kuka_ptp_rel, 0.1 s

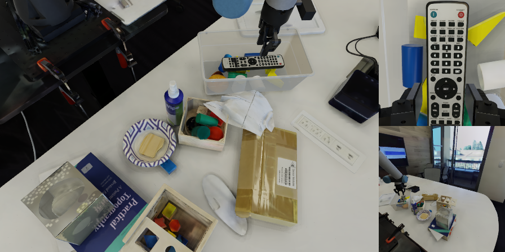R joints -156 -48 100 -141 -89 -22, 515 379 121, -2 2 -100, 72 -70 -2, 40. Camera 716 -191 670, -30 34 -89, 74 67 1

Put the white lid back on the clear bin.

PTP_REL {A1 -0.03, A2 -0.03, A3 0.03, A4 0.00, A5 0.08, A6 -0.04}
